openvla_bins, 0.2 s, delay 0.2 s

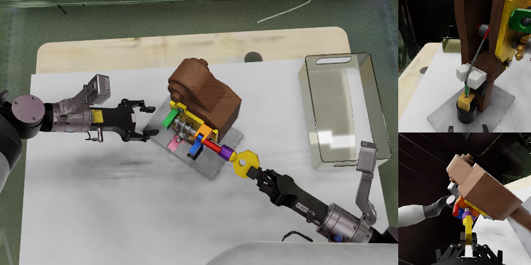R 98 70 749, -83 -53 18, 33 -20 92, 9. L -109 -25 946, 86 2 51, 18 93 -33, 48. Camera 964, 0 -32 -95

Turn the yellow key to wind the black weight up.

128 128 127 128 128 128 232 128 128 128 128 128 128 170
